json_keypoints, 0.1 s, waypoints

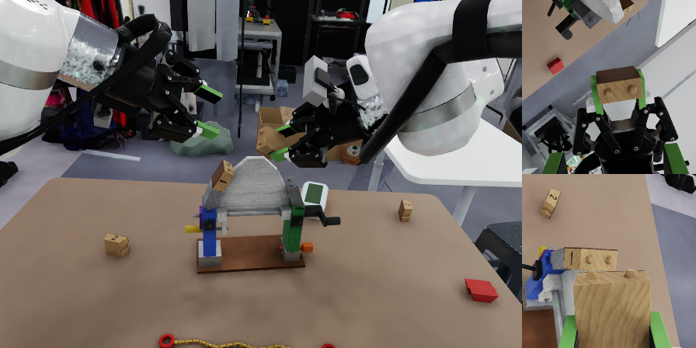R 497 -38 312, 36 76 -54, 86 -5 50, 45. L 445 76 383, 35 -80 -50, 82 0 57, 64. Camera -115 16 593, 87 -3 -49, -1 -100 6
{"right": {"points": [453.9, -129.6, 376.8, 469.2, -36.6, 295.8, 524.9, -39.9, 328.2]}, "left": {"points": [402.7, 171.5, 442.2, 479.0, 76.2, 406.8, 410.3, 76.0, 358.6]}}

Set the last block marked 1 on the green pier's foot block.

{"right": {"points": [447.1, -122.6, 383.2, 478.8, -28.2, 315.2, 499.6, -29.0, 328.2]}, "left": {"points": [403.1, 171.5, 442.2, 479.8, 76.4, 406.7, 410.5, 76.3, 358.2]}}
